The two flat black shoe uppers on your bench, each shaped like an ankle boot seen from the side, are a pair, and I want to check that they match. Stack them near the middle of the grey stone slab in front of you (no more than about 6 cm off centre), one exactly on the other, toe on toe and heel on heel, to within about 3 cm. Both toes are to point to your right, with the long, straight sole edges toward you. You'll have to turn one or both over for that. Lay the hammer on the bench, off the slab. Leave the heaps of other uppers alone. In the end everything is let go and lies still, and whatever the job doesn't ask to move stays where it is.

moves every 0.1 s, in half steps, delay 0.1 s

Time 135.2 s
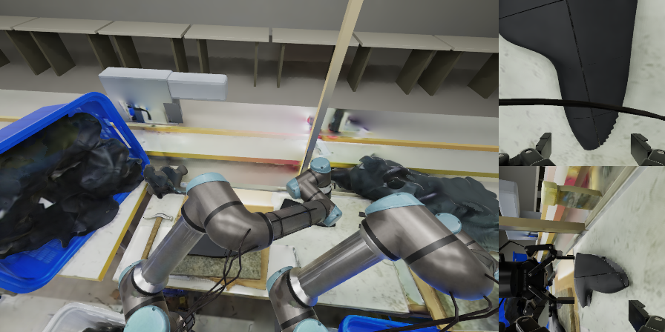C547 R625719369415535539532594486087 L595729382528595487538501592087

R502500500500504500500 L508508499
L508508499
R500498500 L508506499500502500500
R500498500500502502500 L508506501
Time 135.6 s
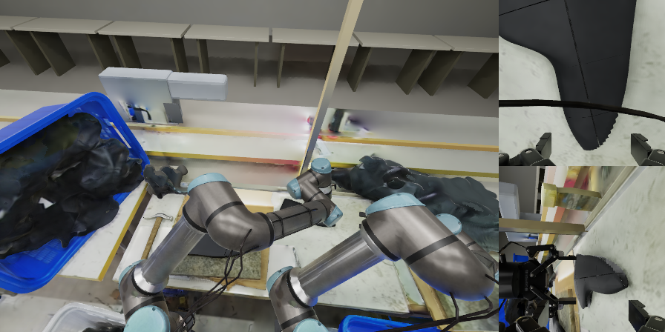C547 R625719369416535541532594486087 L596730382528595487539501592087

R502498500 L508506501
L506506500
L504506498
L504504498
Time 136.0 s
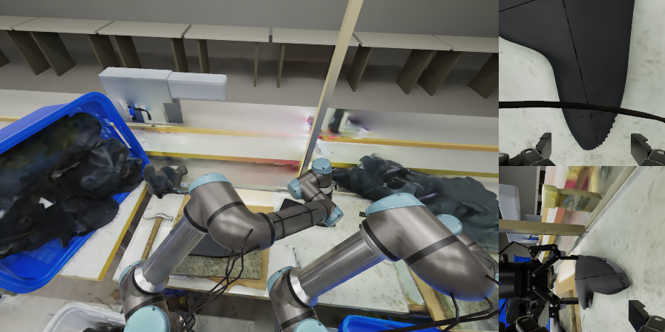C547 R625718369416534541531594485087 L596730382528595487539501592087

L502504498
hold
hold
hold
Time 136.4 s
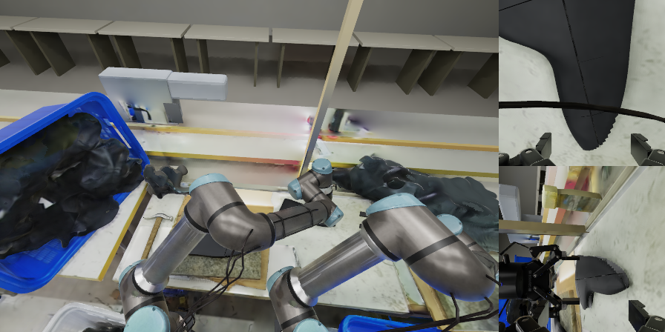C547 R626719369415534541531594486087 L597731382528595487539501592087

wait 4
L504510498
L508522499
L510532497
L512538495
L512540495502500500500
L512538495
